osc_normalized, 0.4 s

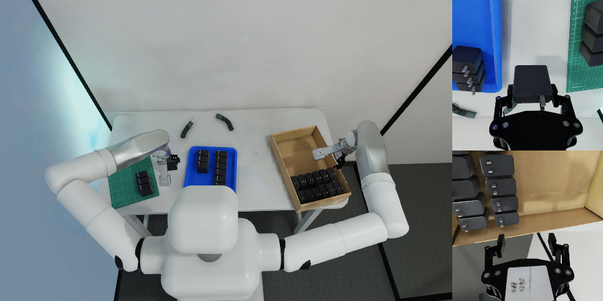R 454 -517 168, 21 2 -98, 95 24 21, 68. L 448 218 135, 23 2 -97, -11 99 0, 56. Camera -164 -40 1218, 53 0 -85, 0 -100 0

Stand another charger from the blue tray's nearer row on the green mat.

[0.000, 0.000, 0.000, 0.000, 0.000, 0.000, -1.00, 0.036, 0.364, -0.010, 0.002, 0.004, 0.098, -0.21]
